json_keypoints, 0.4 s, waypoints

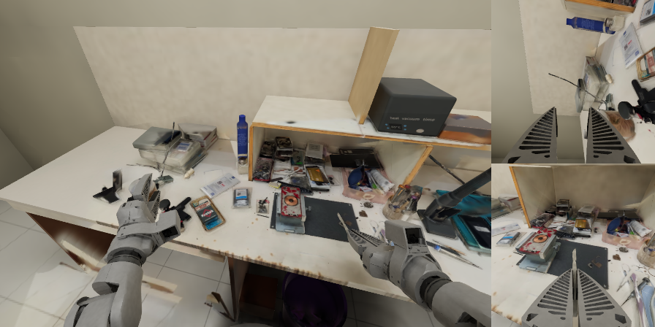R 393 -285 128, 83 5 -56, 5 -100 0, 5. L 487 302 233, 98 19 -9, -7 -12 -99, 57. Base. Camera 52 25 633, 81 0 -59, 0 -100 0
{"right": {"points": [293.8, -290.4, 194.6, 392.7, -272.3, 128.0, 394.0, -297.5, 127.8]}, "left": {"points": [370.1, 278.5, 243.6, 484.7, 297.3, 194.4, 490.0, 306.3, 271.2]}, "base": [0.0, 0.0, 0.000]}

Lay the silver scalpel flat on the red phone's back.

{"right": {"points": [320.2, -269.2, 242.3, 419.8, -253.4, 176.5, 421.0, -273.4, 176.5]}, "left": {"points": [370.1, 278.5, 243.7, 484.7, 297.2, 193.8, 490.0, 306.4, 272.1]}, "base": [-0.1, 0.0, -0.001]}
